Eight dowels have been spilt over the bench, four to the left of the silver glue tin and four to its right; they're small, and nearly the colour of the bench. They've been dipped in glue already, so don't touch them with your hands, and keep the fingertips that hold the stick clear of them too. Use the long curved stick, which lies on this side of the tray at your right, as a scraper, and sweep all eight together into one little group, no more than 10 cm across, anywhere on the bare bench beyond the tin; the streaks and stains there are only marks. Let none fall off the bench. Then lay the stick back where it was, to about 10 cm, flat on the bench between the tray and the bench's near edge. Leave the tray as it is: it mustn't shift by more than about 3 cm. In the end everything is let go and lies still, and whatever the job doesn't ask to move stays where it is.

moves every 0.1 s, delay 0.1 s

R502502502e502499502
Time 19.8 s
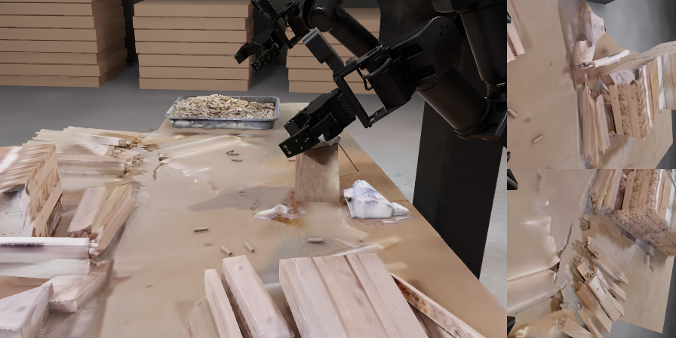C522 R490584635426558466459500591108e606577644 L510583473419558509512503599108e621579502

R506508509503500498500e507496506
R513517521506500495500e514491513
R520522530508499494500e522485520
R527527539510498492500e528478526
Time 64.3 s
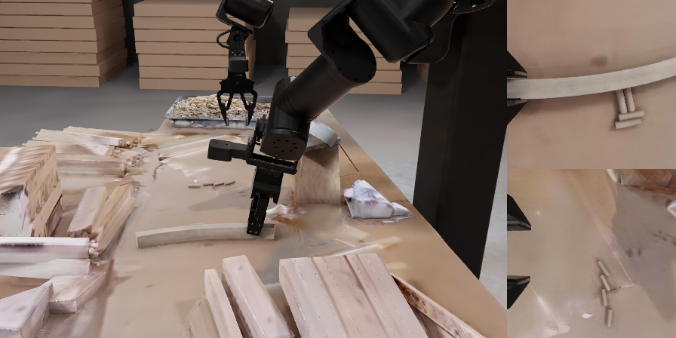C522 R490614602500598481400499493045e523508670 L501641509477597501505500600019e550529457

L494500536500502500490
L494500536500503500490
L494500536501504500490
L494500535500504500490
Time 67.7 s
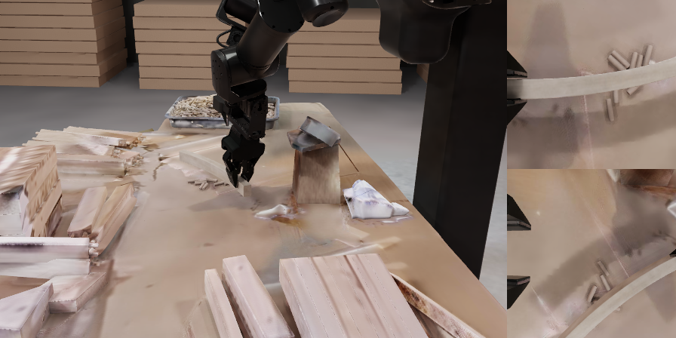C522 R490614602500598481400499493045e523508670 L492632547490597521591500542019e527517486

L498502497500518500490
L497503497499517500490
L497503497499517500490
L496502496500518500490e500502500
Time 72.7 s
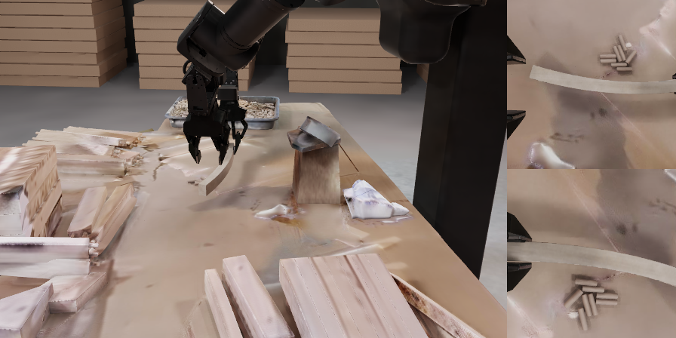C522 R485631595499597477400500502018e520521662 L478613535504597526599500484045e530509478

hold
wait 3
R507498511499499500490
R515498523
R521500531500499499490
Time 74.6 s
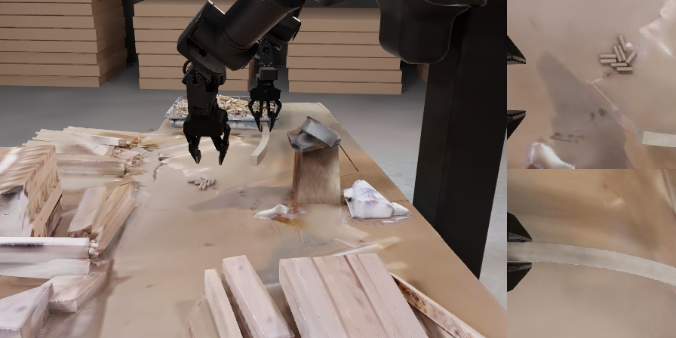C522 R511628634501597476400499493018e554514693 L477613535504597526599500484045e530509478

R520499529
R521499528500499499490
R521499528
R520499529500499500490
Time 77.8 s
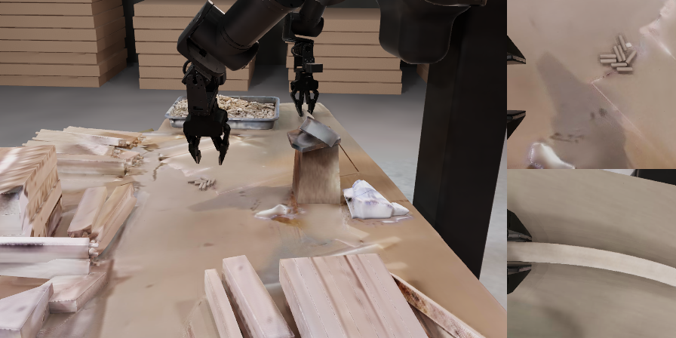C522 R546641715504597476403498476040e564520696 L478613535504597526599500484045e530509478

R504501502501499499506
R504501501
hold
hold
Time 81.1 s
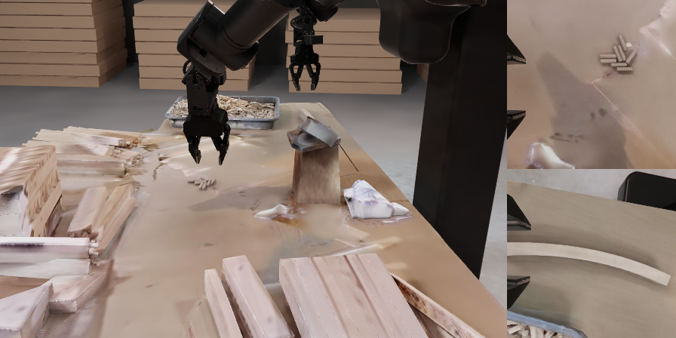C522 R546618712506597476403500476045e595511699 L478613535504597526599500484045e530509478

hold
hold
hold
hold
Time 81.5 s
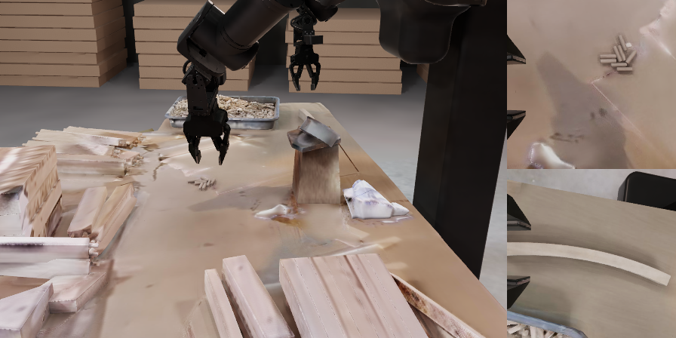C522 R546618712506597476403500476045e595511699 L478613535504597526599500484045e530509478

done
